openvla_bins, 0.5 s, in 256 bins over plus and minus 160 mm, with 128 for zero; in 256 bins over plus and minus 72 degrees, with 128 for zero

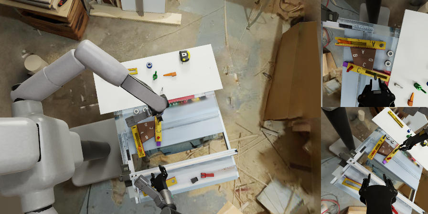R -17 307 967, -21 -37 91, 66 -74 -14, 47. L -15 45 1083, -1 19 98, -40 -90 17, 24. Camera 1135, 0 -19 -98

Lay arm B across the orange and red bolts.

141 174 142 108 147 75 173 121 108 40 90 116 98 91
